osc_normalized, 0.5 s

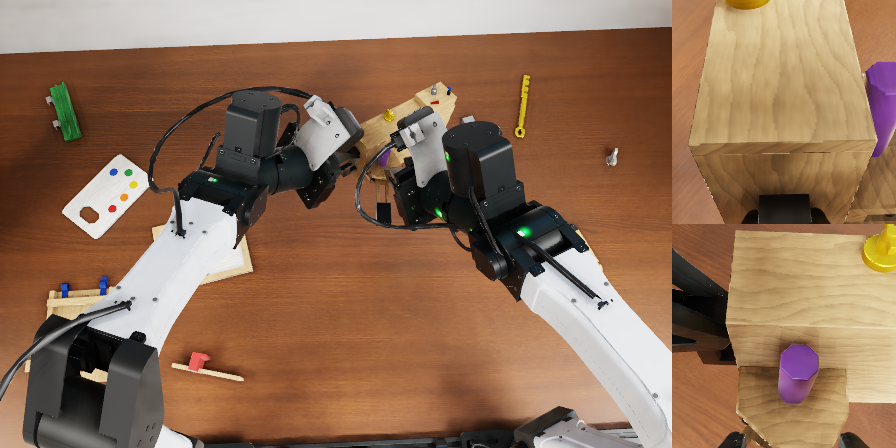R 364 -71 227, 66 41 -63, 49 -87 -5, 30. L 403 -3 197, 41 -75 -52, -88 -48 0, 14. Camera 27 32 896, 37 -2 -93, -5 -100 0

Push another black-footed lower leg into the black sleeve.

[-0.040, -0.167, 0.017, -0.031, 0.036, -0.091, 0.37, 0.015, 0.015, 0.009, -0.085, -0.041, 0.005, 1.00]
